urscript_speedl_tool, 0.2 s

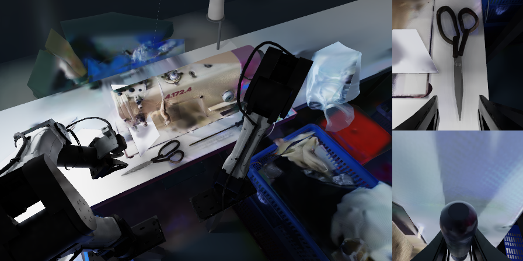R 197 679 471, -37 93 -2, 43 15 -89, 23. L -229 602 270, 57 77 28, 46 -2 -89, 40. Camera 703, 0 85 53, 100 0 0

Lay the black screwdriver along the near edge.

speedl(in_tool([0.001, -0.004, -0.003, 0.00, 0.00, 0.03]), a=5) # right
rq_move(255) # right
speedl(in_tool([0.000, 0.000, 0.000, 0.00, 0.00, 0.00]), a=5) # left
rq_move(152) # left
